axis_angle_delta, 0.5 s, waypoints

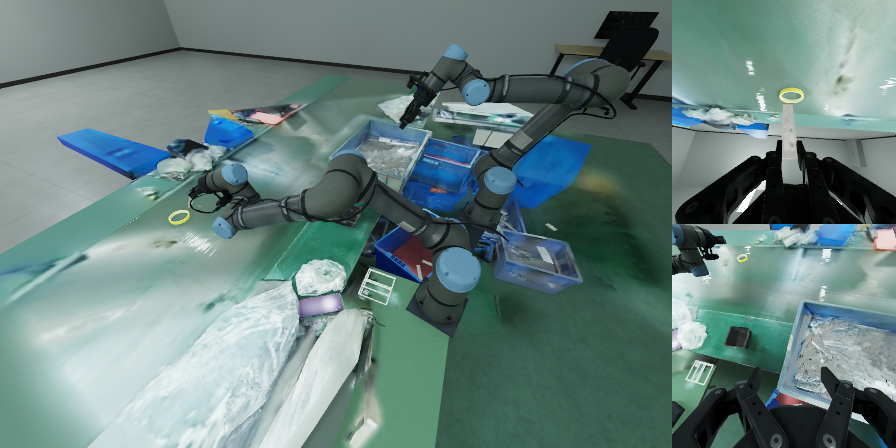R 447 -206 358, 44 27 -85, 43 -90 -6, 87. L 993 518 193, 84 23 -49, -28 96 -3, 24. Camera 28 829 803, 43 -58 -70, -80 -60 0

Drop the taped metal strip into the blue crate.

right position: -6.7 -11.6 4.0; rotation: -0.17 0.16 -0.97 23.2; gripper: 8.7
left position: 6.8 2.6 -3.0; rotation: 0.57 -0.53 -0.63 4.2; gripper: 0.0
